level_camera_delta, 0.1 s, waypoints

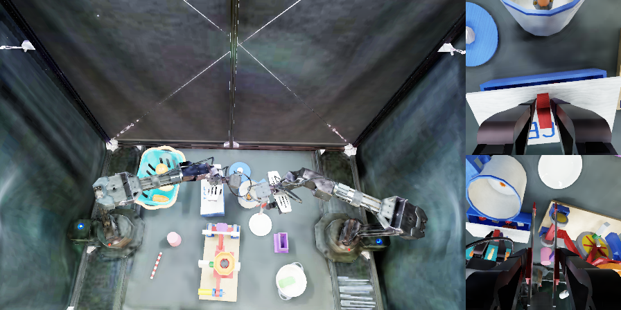R 134 1010 309, -47 87 -11, 25 2 -97, 36. L -42 1157 405, 18 98 0, -7 1 -100, 15. Camera 1247, 2 90 44, 100 -2 0

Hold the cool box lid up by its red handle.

R500500500500500500497 L486478496497515472494
